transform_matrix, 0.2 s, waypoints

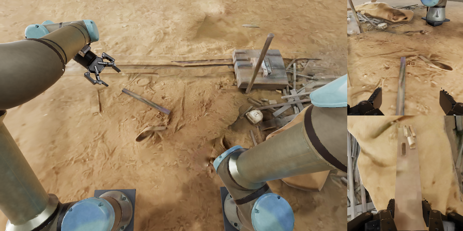R 338 -683 217, 0 -19 -98, -100 -4 1, 45. L 555 284 136, -41 -73 -54, -87 49 0, 88. Camera 72 23 809, 40 -2 -92, -2 -100 1
right matrix: 0.037 -0.999 -0.003 0.338 -0.980 -0.035 -0.194 -0.683 0.194 0.010 -0.981 0.217; gripper: 0.045
left matrix: -0.267 -0.873 -0.409 0.555 -0.471 0.488 -0.735 0.284 0.841 -0.003 -0.541 0.136; gripper: 0.088

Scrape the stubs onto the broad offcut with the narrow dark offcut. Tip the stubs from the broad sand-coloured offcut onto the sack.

right matrix: 0.037 -0.999 -0.004 0.337 -0.999 -0.037 -0.012 -0.693 0.011 0.005 -1.000 0.248; gripper: 0.005
left matrix: -0.277 -0.873 -0.401 0.556 -0.471 0.487 -0.736 0.302 0.838 -0.016 -0.546 0.168
